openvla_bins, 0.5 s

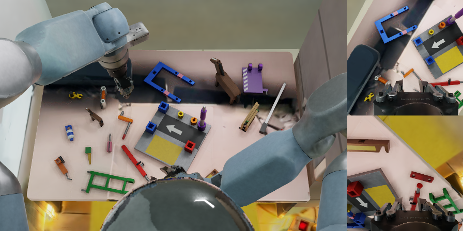R -45 161 1211, -38 -8 92, -74 63 -25, 32. L -132 -65 1178, 3 39 92, 49 80 -35, 34. Camera 1215, 0 -43 -90

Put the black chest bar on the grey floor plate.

151 121 117 95 153 91 78 150 176 112 100 135 78 84
